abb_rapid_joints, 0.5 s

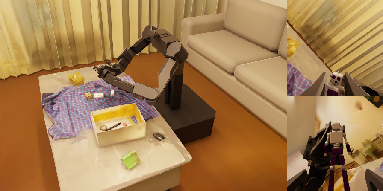R joints -28 37 56 -105 -86 11 -27, 547 -61 227, 68 58 45, 68 -28 -68, 76. L joints 52 -23 -52 83 114 -14 -38, 616 -39 287, 13 -99 6, -63 -4 77, 23. Torso joints 239. Base. Camera 1029 1646 1200, -34 -75 -56, -91 41 0
T_ROB_R: MoveAbsJ [-27.6,36.8,56.3,-104.9,-86.4,10.6,-27.1], vmax, fine, tool0;
T_ROB_R: g_MoveTo 76.1;
T_ROB_L: MoveAbsJ [52.2,-23.3,-51.8,82.7,113.7,-14.4,-37.7], vmax, fine, tool0;
T_ROB_L: g_MoveTo 23.4;
Set_torso [238.8];
Set_base [0.0,0.0,0.0];

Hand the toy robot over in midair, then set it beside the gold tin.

T_ROB_R: MoveAbsJ [-27.7,36.7,56.2,-104.9,-86.5,10.4,-27.1], vmax, fine, tool0;
T_ROB_R: g_MoveTo 76.9;
T_ROB_L: MoveAbsJ [51.8,-23.2,-51.8,82.8,113.7,-14.4,-37.7], vmax, fine, tool0;
T_ROB_L: g_MoveTo 19.7;
